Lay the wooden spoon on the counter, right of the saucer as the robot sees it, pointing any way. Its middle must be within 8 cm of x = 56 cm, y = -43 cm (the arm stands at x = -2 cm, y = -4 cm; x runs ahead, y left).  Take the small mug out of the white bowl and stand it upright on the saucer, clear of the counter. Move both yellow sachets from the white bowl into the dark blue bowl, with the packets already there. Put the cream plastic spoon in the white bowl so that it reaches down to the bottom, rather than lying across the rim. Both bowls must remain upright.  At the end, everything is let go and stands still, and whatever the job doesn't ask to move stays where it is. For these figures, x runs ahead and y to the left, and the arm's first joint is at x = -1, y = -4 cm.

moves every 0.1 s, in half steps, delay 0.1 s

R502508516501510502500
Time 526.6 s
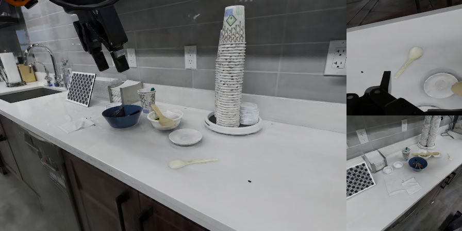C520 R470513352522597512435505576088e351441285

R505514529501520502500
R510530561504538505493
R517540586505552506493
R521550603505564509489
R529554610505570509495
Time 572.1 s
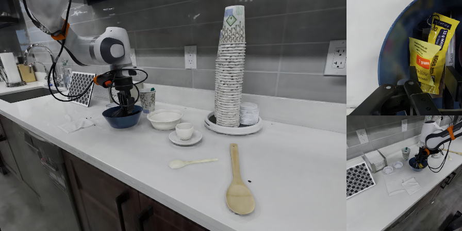C520 R446572453500600501444499583036e402455354

hold
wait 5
R499476498
R499450498
R514428479498508501500
R529412459498514501500
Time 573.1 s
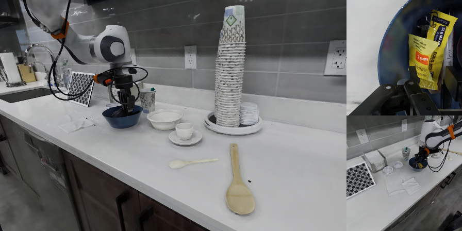C520 R447571454500600501444500583036e402455354

R559430420498518501500
R583452390500520503500
R598478366501522504500
R598494353501522507500
R595500353502520506500
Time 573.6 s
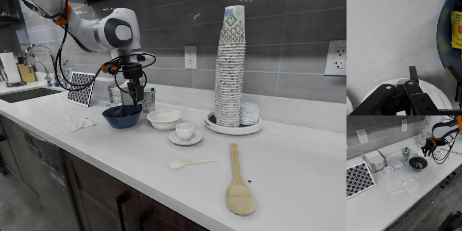C520 R463560439502600499455502589036e401450346

R591498358504518505500
R589496365505518503500
R591496371507518502500
R593496372508518501500
R597496374510518503500
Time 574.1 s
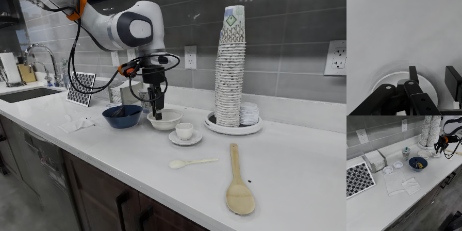C520 R485560412501600496469504595036e404447338

R597500374510518503500
R599502377508516501500
R590516392508516501500
R586530409508514501500
R568542438508512501500
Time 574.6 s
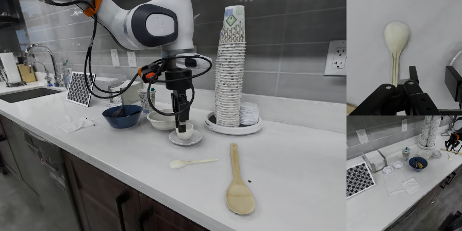C520 R504560385500600497482503598036e408447332

R556550461507508499500
R537540488507504499500
R522524505507500499500
R516510513507498499500
R513502513507498499500
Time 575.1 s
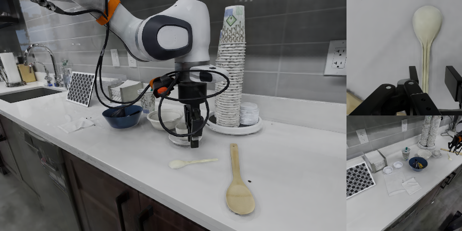C520 R511567377499600497488503599036e413450332

R510500512507498499500
R510502512507498499500
R509502508506498498500
R507504505
R504504502
